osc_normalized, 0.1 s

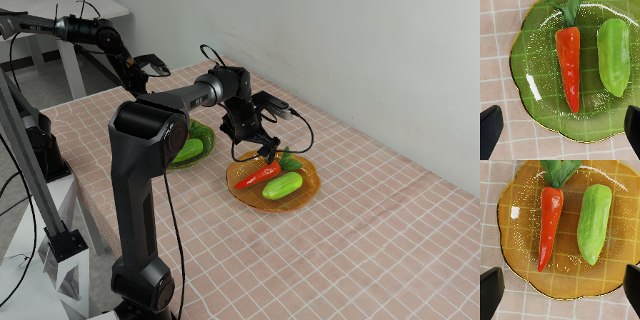R 379 -137 155, 33 6 -94, 11 -99 -2, 100. L 277 209 153, 29 -7 -96, -12 -99 4, 101. Camera -119 -715 723, 49 62 -62, 79 -62 0

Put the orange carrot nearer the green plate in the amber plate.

done
